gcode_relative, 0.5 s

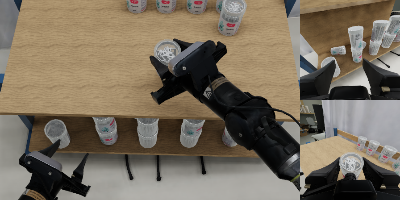R 413 -33 383, 80 53 -29, 57 -81 9, 51. L 297 188 170, 84 -39 -36, -46 -88 -11, 64. Camera 5 20 989, 45 -2 -89, -5 -100 0

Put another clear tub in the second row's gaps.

T1 G91 G1 X50.5 Y-13.7 Z-1.2 A1.2 B2.9 C-2.6 S10.2
T2 G91 G1 X12.3 Y26.9 Z-7.9 A-1.4 B4.6 C10.0 S64.9
